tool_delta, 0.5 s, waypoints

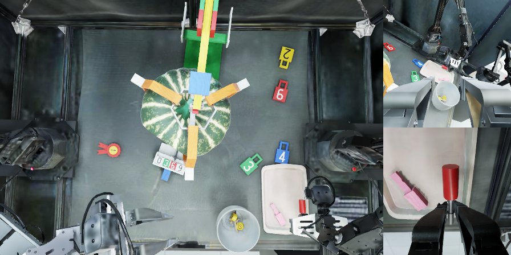R 346 805 -215, -1 100 0, 100 1 0, 7. L -40 490 -149, 93 35 9, 24 -43 -87, 34. Camera 853, 0 100 9, 100 0 0

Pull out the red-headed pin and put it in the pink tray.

R500510507498502498493 L500500500500500500501
